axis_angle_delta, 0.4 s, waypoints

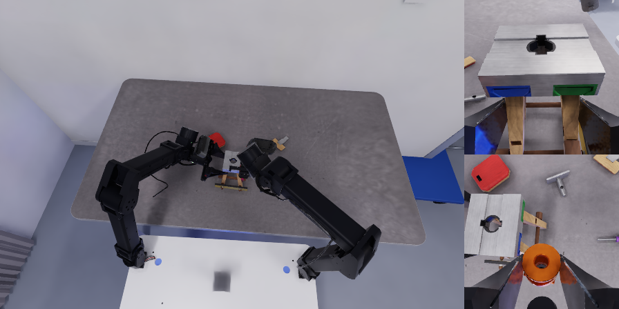R 282 -91 213, 53 13 -84, 0 -99 -15, 32. L 335 5 125, -8 -92 -39, -100 9 -1, 61. Camera -108 -41 973, 50 3 -86, 5 -100 0

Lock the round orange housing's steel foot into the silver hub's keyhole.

right position: 3.0 4.4 2.5; rotation: -0.29 -0.86 0.42 16.1; gripper: 0.0
left position: 0.0 0.1 -0.4; rotation: 0.83 0.42 0.36 1.2; gripper: 2.1
